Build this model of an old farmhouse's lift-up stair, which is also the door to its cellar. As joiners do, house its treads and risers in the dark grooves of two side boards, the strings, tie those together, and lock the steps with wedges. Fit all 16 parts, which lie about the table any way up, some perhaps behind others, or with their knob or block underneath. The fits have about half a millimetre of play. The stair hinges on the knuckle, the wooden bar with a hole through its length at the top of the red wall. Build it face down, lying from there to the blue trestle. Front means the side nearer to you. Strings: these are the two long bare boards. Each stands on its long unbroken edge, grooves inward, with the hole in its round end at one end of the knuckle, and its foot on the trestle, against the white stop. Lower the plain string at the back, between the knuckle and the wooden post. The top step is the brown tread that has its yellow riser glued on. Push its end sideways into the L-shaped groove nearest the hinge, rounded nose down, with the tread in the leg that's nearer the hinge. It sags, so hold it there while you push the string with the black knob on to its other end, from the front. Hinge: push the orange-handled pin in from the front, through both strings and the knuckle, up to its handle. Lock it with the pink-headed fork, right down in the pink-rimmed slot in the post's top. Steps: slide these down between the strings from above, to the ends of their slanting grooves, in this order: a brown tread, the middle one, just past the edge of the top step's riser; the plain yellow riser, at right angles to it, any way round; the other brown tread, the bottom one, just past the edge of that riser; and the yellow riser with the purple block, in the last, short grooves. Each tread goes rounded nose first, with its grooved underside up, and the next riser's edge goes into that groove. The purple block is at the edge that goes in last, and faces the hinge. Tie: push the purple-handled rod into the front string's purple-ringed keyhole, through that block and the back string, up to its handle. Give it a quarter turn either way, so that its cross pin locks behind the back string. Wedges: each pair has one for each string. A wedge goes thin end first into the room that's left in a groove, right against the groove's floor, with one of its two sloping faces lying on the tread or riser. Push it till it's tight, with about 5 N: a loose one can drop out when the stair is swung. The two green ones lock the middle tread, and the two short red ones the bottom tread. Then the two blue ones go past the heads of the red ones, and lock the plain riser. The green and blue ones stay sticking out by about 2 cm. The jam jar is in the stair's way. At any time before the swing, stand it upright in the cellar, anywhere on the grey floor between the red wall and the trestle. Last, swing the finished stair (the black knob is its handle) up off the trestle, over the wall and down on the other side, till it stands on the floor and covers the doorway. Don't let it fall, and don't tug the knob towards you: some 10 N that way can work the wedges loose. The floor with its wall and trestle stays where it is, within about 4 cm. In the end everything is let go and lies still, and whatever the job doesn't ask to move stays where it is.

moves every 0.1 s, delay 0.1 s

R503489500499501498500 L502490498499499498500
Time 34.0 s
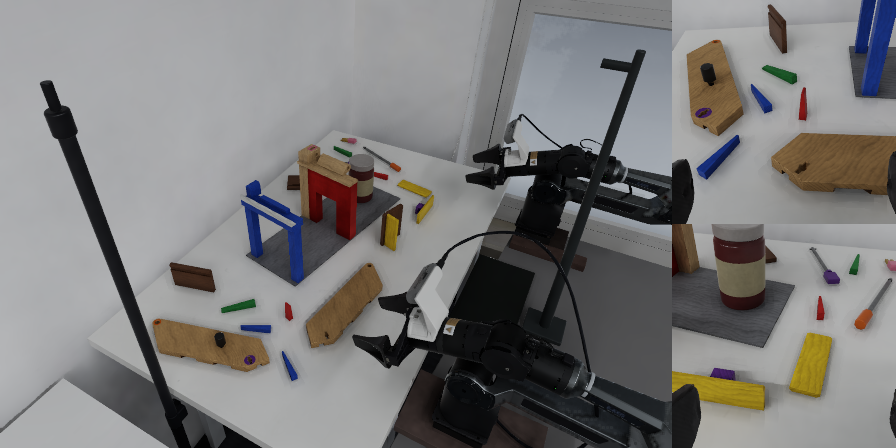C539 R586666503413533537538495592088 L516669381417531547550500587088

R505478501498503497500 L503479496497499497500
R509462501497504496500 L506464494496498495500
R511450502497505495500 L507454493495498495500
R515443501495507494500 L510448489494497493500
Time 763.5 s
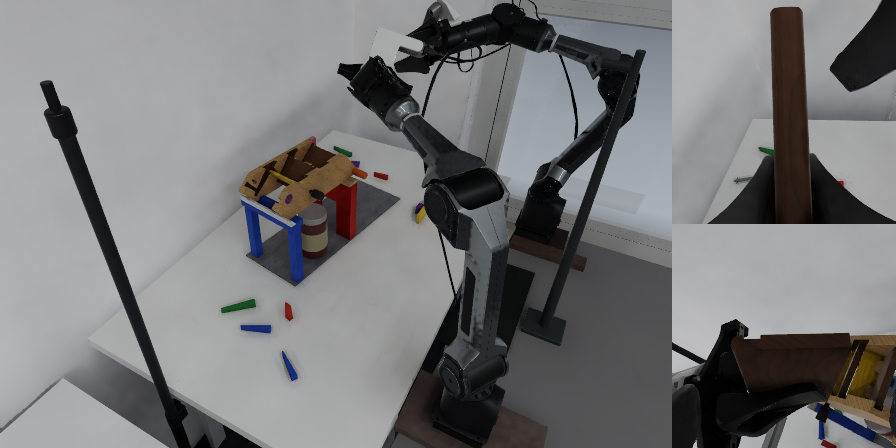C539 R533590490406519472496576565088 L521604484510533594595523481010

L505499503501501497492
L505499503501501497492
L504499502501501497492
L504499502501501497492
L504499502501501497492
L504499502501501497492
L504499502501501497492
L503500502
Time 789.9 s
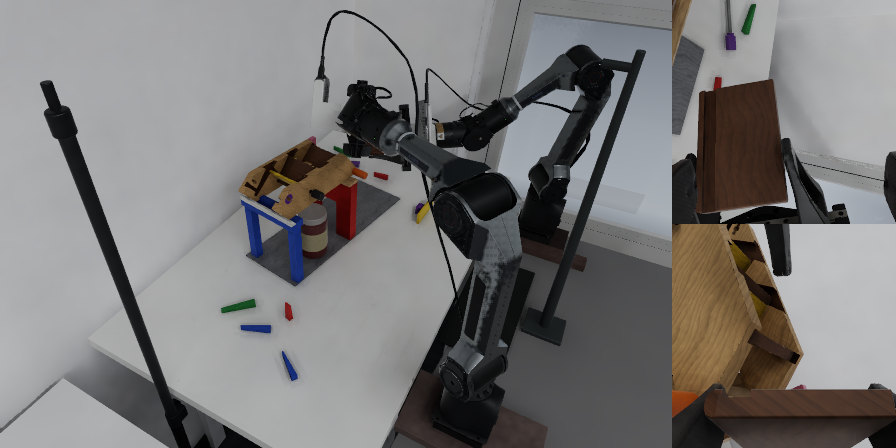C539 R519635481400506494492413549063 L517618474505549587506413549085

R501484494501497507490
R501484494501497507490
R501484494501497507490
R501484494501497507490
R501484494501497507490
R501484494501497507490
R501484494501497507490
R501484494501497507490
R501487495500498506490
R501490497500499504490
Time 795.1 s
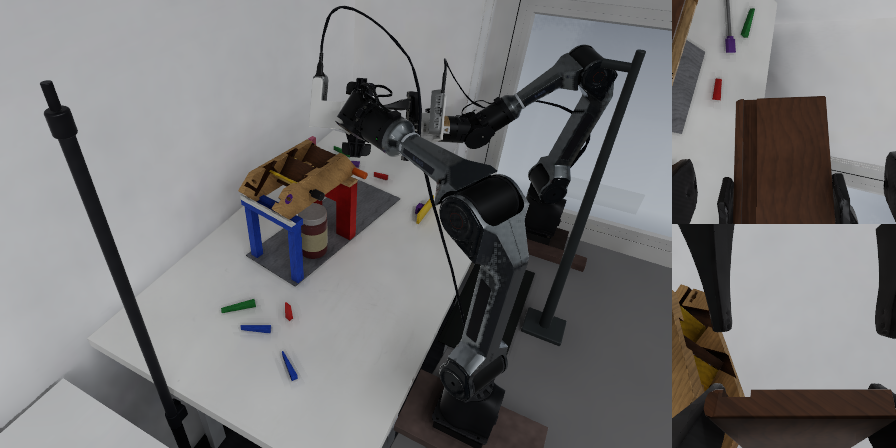C539 R521622475402486484505411546063 L516615470504549587506413548085

R500500503 L503507511
R500500503 L503507512
R499501503 L502506511
R499501503 L502503508
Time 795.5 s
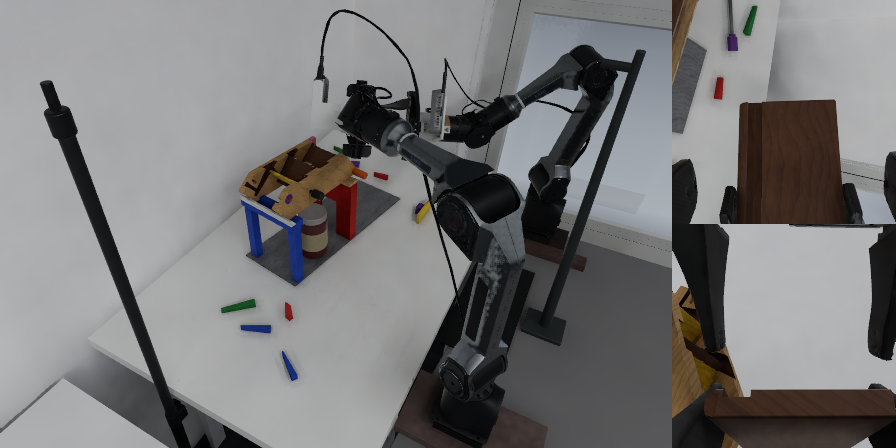C539 R521622475402486484505411546063 L517618473505549587506413549085

R499501503 L502500505
R499501503 L502498504
R499501503 L502498504
R499501503 L502498504
R499501503 L502498503
R499501503 L502498503
R499502502 L502498503
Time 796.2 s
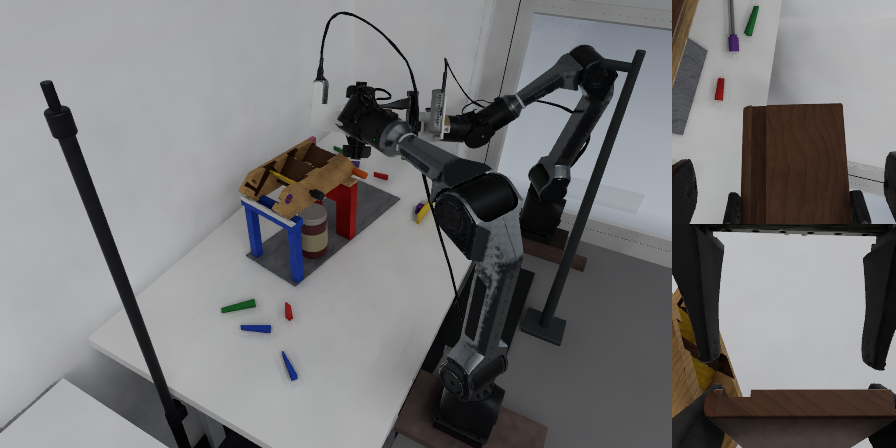C539 R521622475402486484505411546063 L517618473505549587506413549085

R500502502 L502498503
L502498503
R500502501 L502498503
L502499502
hold
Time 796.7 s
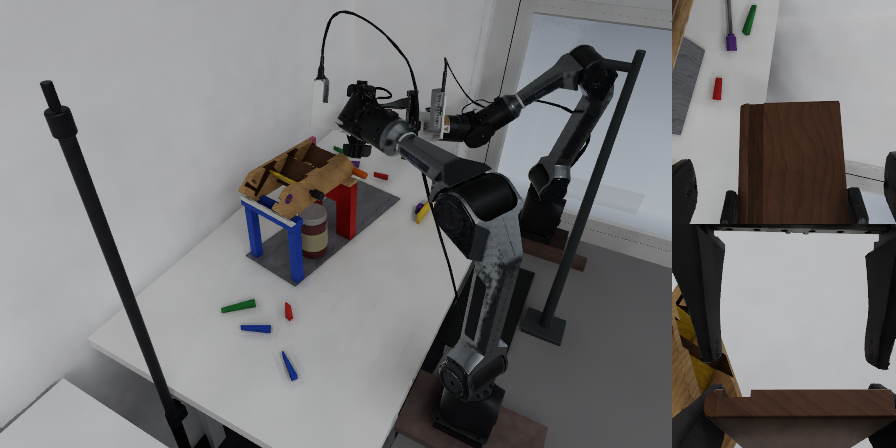C539 R521622475402486484505412546063 L517618474505549587506413549085

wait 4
L500503507
L501507513
L502508516501500500500
L501508515
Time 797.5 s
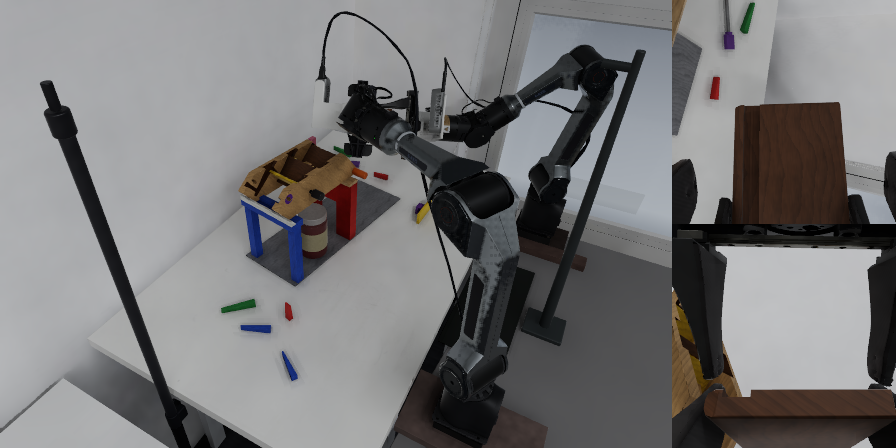C539 R521622475402486484505412546063 L518620477506549587506413549085

L501505513502499501500
L500501508
L500500506
L500501505
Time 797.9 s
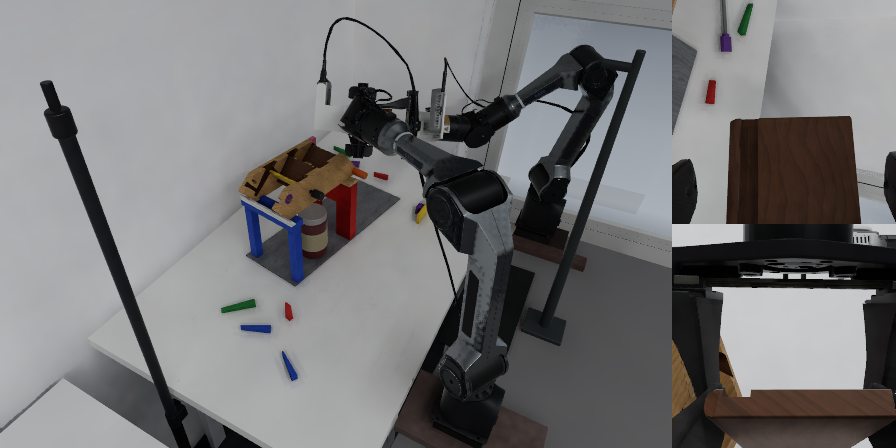C539 R521622475402486484505412546063 L518621481505548588505412548085

L501502505
L501501506
L501500506
L501499505
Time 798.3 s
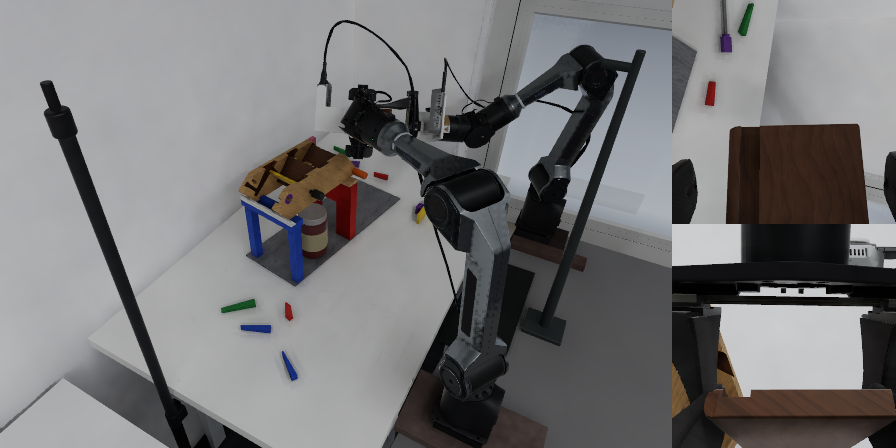C539 R521622475402486484505412546063 L518623483505548587505412548085

L500498503
L500497501
L500496499
L500496499
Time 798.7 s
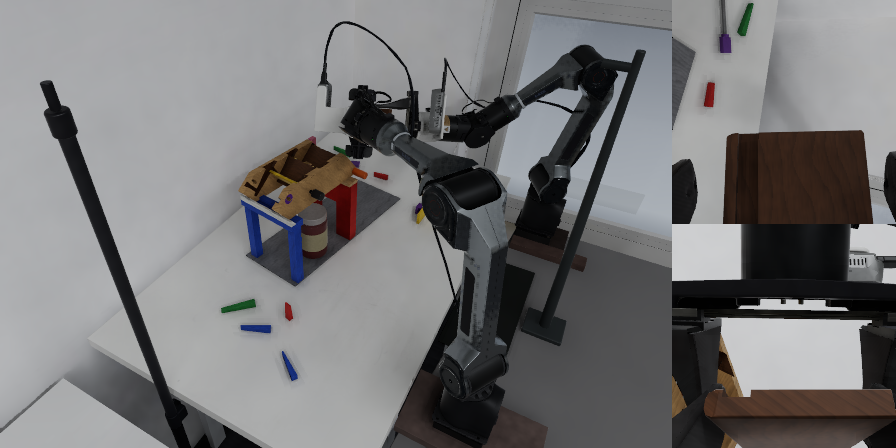C539 R521622475402486484505412546063 L518624484505548587505412548085

L500496499
L500496499
L500496499
L500496499
L500496499
L500496499
L500496499
L500497499
L500497499
L500497499
L500497499
L500498499
L501498499
L501498499
L500499499
L500499499
L501499499
L500498499
L500498499
L501498498
L501498497
L501498497500501501460
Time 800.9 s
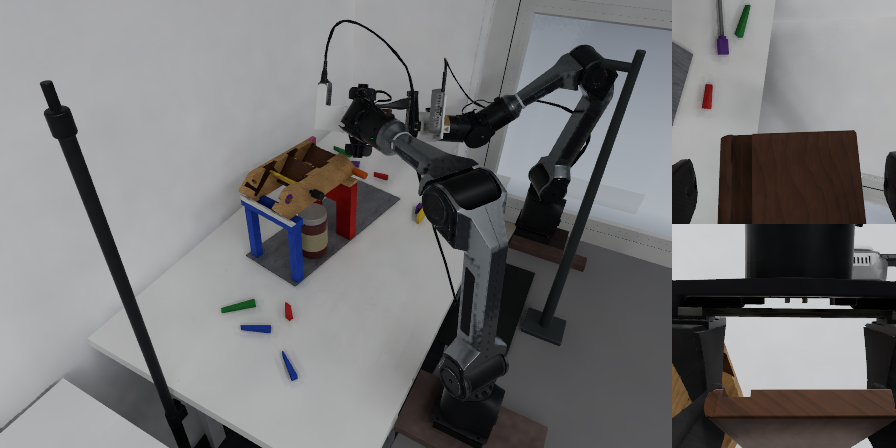C539 R521622475402486484505412546063 L518623484505548588506412548085

L501498497500501501460
L501498497500501501460
L501498497500500500460
L502498497500500500460
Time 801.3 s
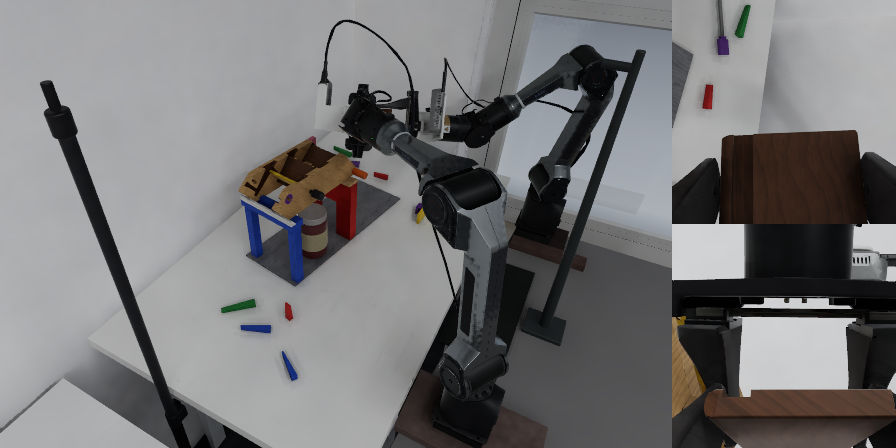C539 R521622475402486484505412546063 L518623484505548588506412548063

L501498497500500500460
L501498497
L501498497
L501498497
L501498497
L502498497
L501498497
L501498497
L501499498
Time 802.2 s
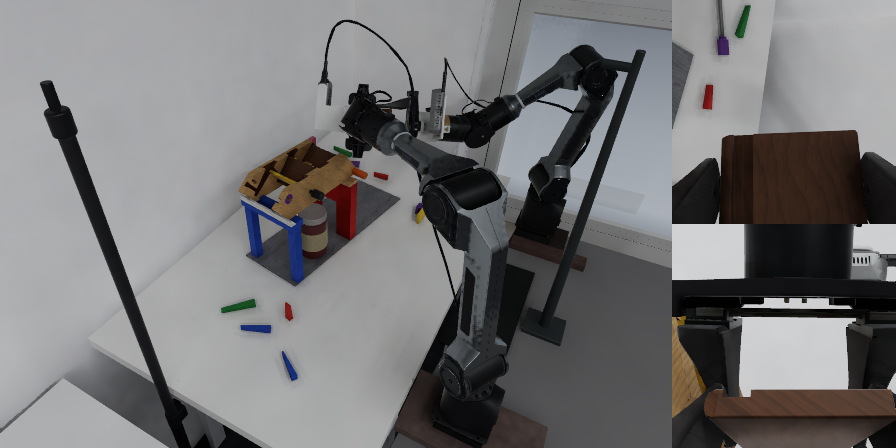C539 R521622475402486484505412546063 L518623484504548588506412548063

L501499498
L501499498
L501499498
L501499498
L501499498
L501499498
L501499499
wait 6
R499500501500501500514
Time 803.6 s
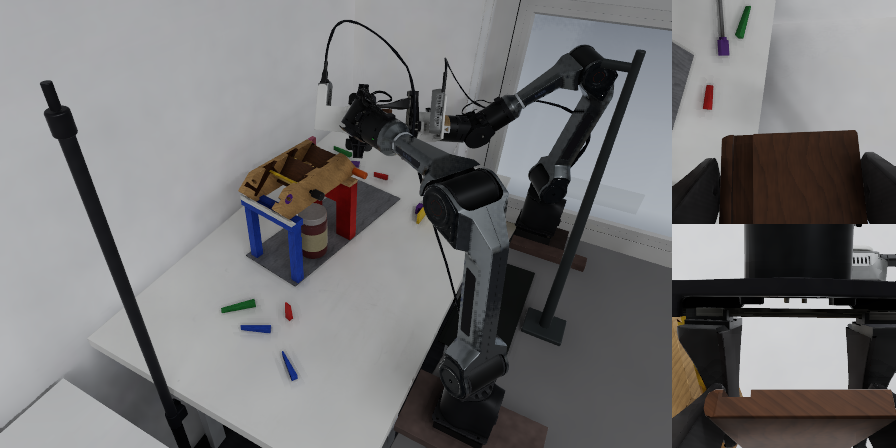C539 R521622475402486484505411546063 L518623484504548588506412547063

R499500501500501500513
R499500501500501500511
L499502501
R500500497 L497503502
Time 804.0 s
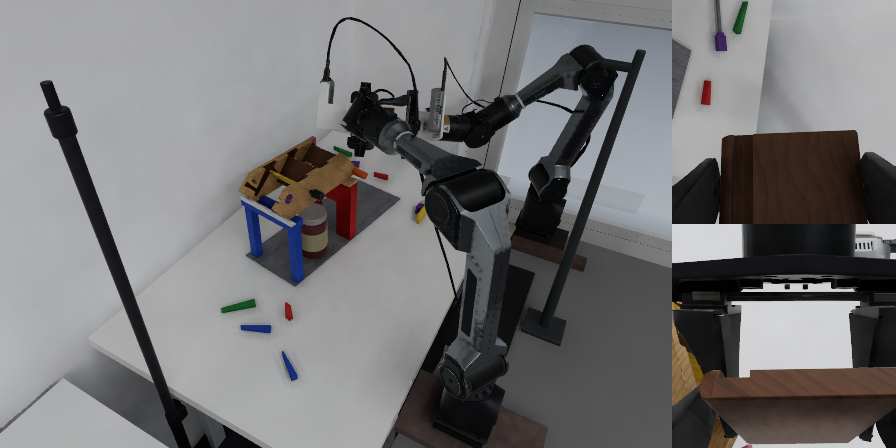C539 R521622476402486485506412547074 L519622483505548588507412547063

R500500497 L497503502
R505501497 L497503502
R510502498 L497503502
R514502499 L497503502
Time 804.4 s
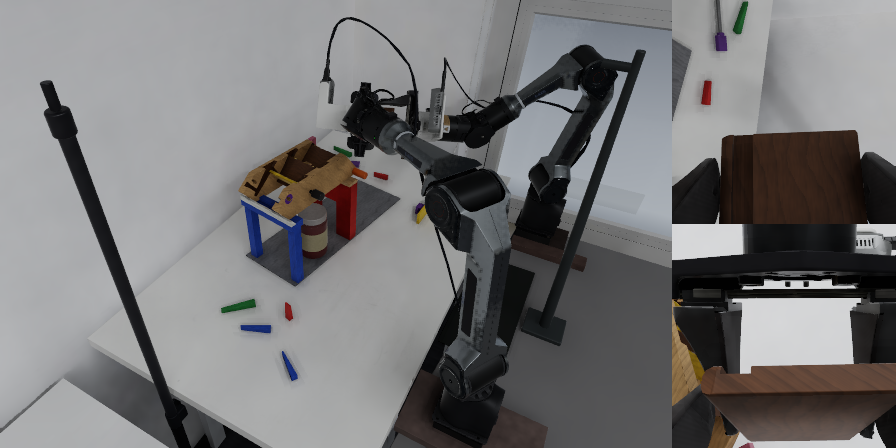C539 R521623476402487486505412548074 L519622483505548588507412547063

R516500499 L497503502
R517499498 L497503502
R517498496502498502500 L497503502
R516498495501497502500 L497503502
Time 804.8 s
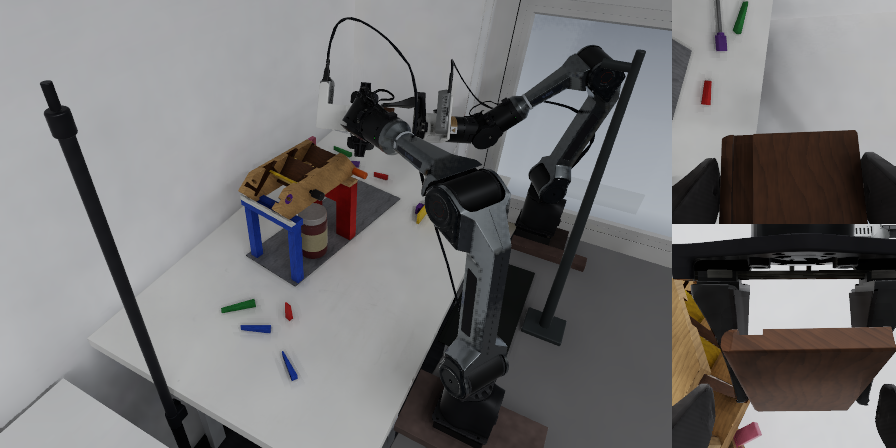C539 R526624478402488487505412547074 L519622483505548588507412547063

R511497495501497502500 L497503502
R509497495501497502500 L498502501
R509497494502498502500 L498501501
R510497494502498502500
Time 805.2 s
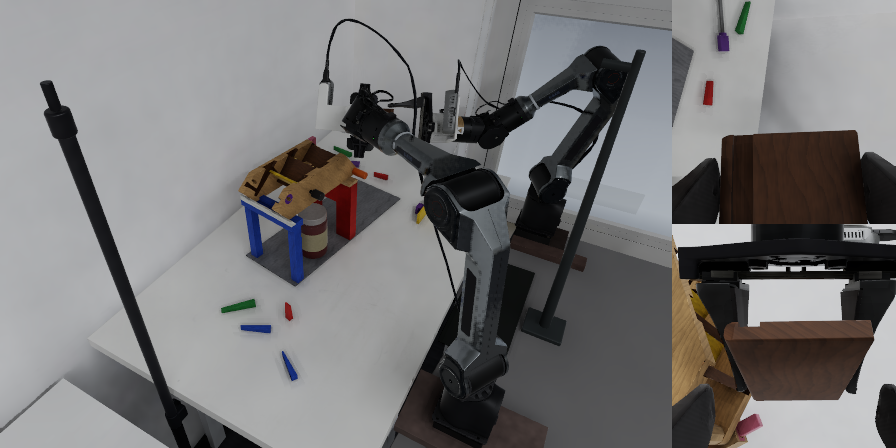C539 R529624478402488487504412548074 L519623483505548588507412548063

R511497495502498502500
R510498495501498502500
R507499495502498502500
R504499494501498501500
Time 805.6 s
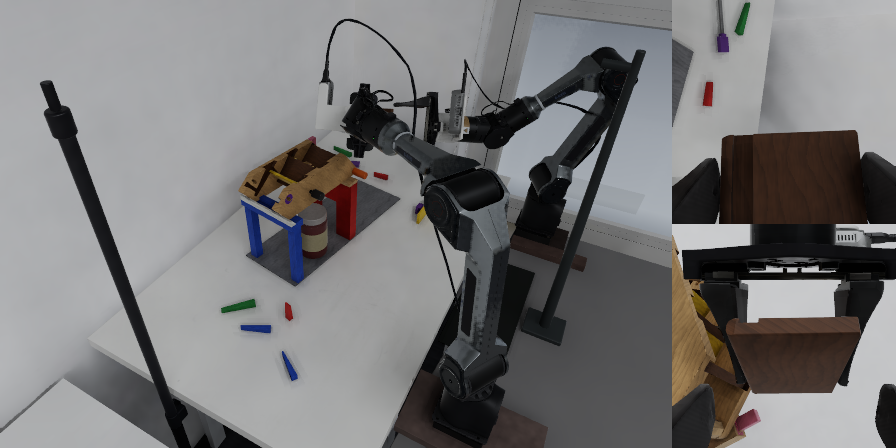C539 R532624479402487487505412547074 L519623483505548588507412548063

R502498494501498501500
R502498494501498501500
R501499494501498501500
R501499494501498501500
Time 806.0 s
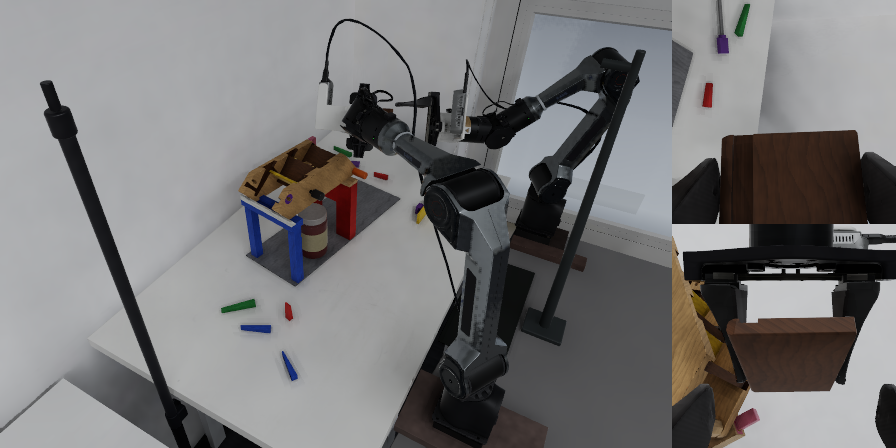C539 R533624479402487487505412547074 L519623483505548588507412547063

R501500494502498501500
R501499494502498501500
R501499494
R500499494
R501499494
R501499494501498501500
R500499494
R501499494502498501500
R501499494502498501500
R500499494
R501499494
R501499494501498501500
R500499494
R500499494502498501500
R501499494502498501500
R501499494501498501500
R501499494501498501500
R501499494501498501500
R500499494502498501500
R501499494502498501500
R501499495
R497501503500501499514 L490493498501500503490
R494503512498505496514 L479487497502501506490
R492506522496509494507 L468485494502501511490
R490507529494512492500 L462486490501502513490
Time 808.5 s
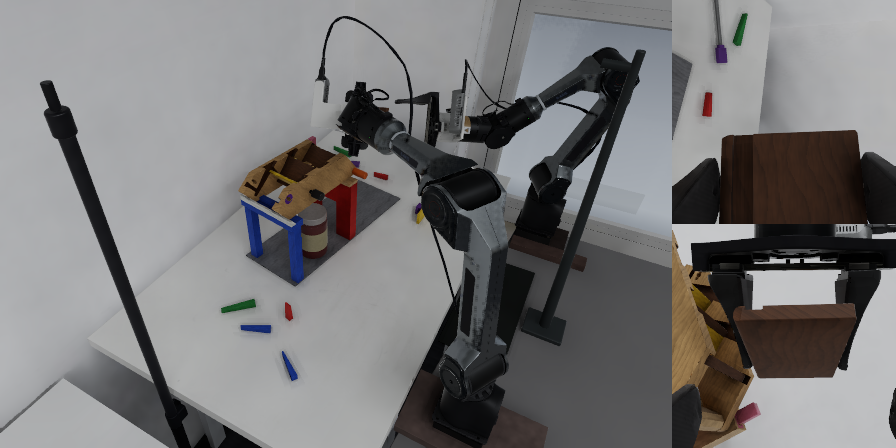C539 R532625482401490491504413549088 L513621483502546589511412546063

R491505525495510493500 L471491491500502511490
R492505524495509493500 L471498490497502511490
R493506524495509492500 L468504488495502512490
R493507523494509492500 L468506487494503513490
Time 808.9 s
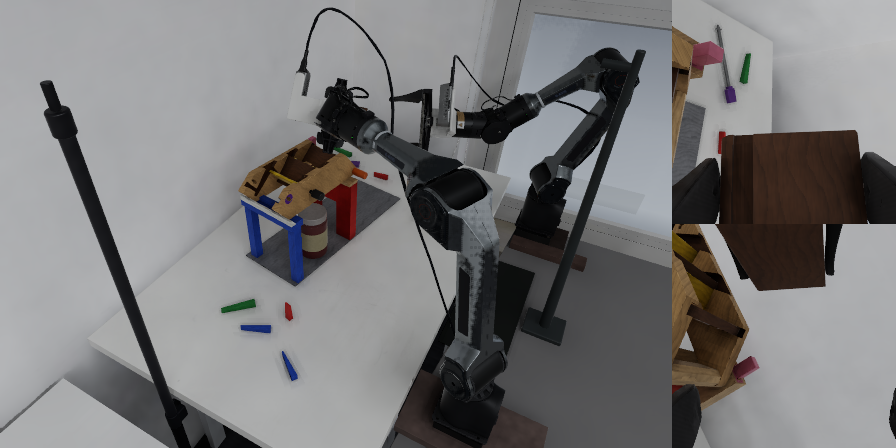C539 R530628490400498504503416554088 L502620480497547588522414547063

R494509526492510491500 L465509485493503514490
R495511528491511490500 L464511483493503514490
R496509520493508492500 L475507487494503511490
R497511519492508491500 L478507487495502509490
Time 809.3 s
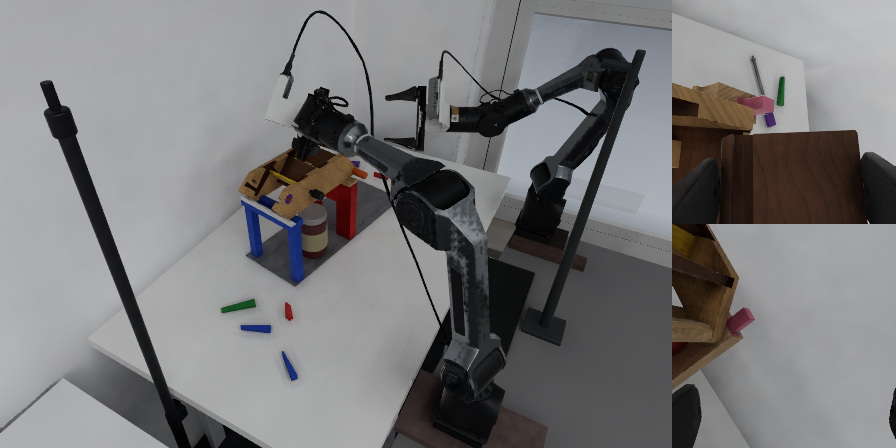C539 R529631499402510516503422563088 L489625475492553585534422552063

R497512520490508490500 L478506486495502509490
R498514521487509489500 L479506486495503509490
R499516520485508488500 L479507485495502508490
R500517515483507488500 L486506487497502505490
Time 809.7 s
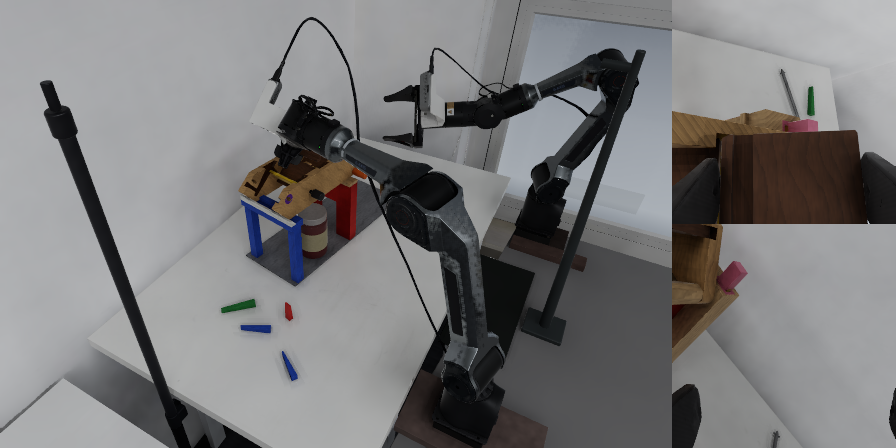C539 R530635506406523524503432574088 L482629471489556582541428555063

R500517511482505488500 L491505489498502503490
R500517505481504489500 L497502493
R501516502480503489500 L502501496
R500513497480500490500 L504500498
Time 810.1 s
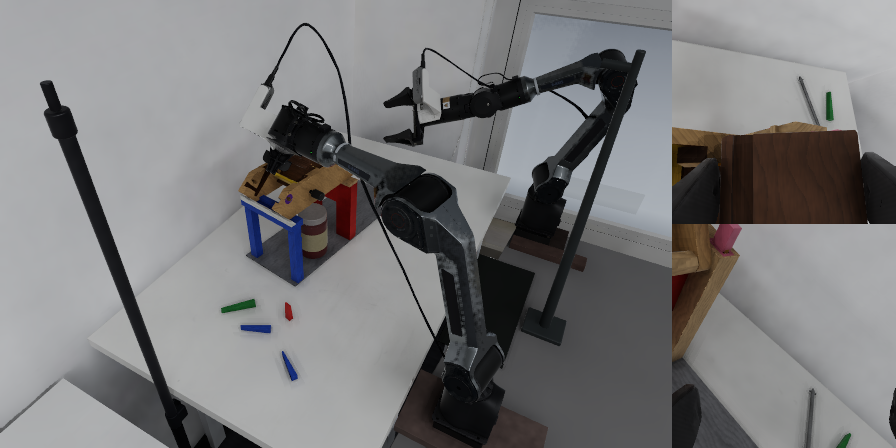C539 R531638509410536524502448585088 L478630469487557581544430556063

R500510493479499491500 L505500498
R499506488478496493500 L505500498
R498502483478494495500 L504500498
R496497476477492497500 L505499498
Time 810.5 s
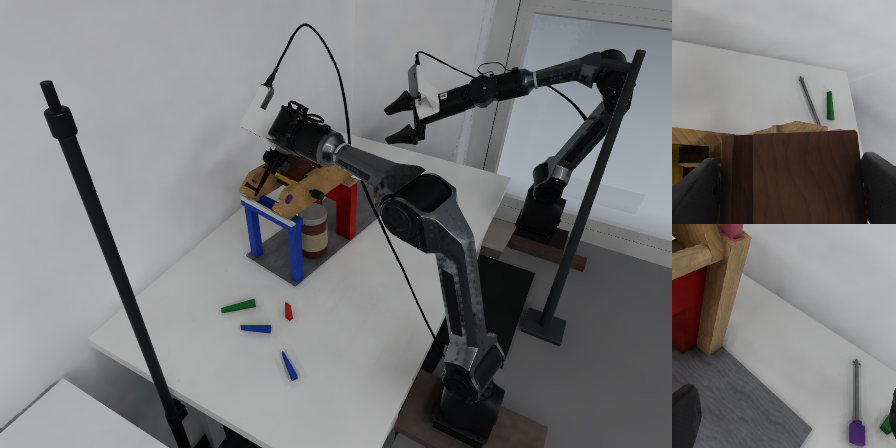C539 R531639507414548515501473596088 L478630469488557581544430556063

R496495472477490497500 L505499498
R497491469477488497500 L504499498
R497487466476487499500 L504499498
R498483464478486500500 L504499498
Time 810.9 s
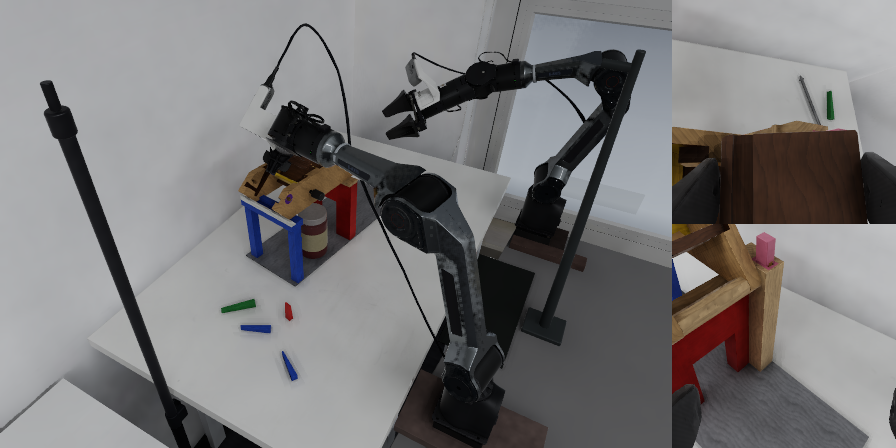C539 R531635502413549501497492600088 L479630469488557581544430556063

R498483465480486501500 L504499498
R499484468483486501500 L504499498
R500491474487489500500 L504499499
R500492476490489500500 L503499499
